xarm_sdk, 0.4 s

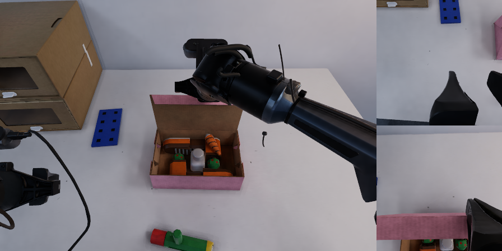R 416 -15 229, 68 -2 -74, -3 -100 0, 0. L 199 303 210, 57 2 -82, 3 -100 -1, 45. Camera 10 31 575, 65 1 -76, -1 -100 -1
right.set_servo_cartesian([415.6, -14.6, 228.6, -179.7, -42.6, -2.0])
right.set_gripper_position(0)
left.set_servo_cartesian([199.0, 302.5, 210.3, -179.3, -34.7, 1.2])
left.set_gripper_position(386)

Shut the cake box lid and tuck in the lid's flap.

right.set_servo_cartesian([347.0, -7.8, 183.1, -180.3, -39.3, -1.6])
left.set_servo_cartesian([198.9, 302.6, 210.3, -179.2, -34.8, 1.1])
left.set_gripper_position(395)
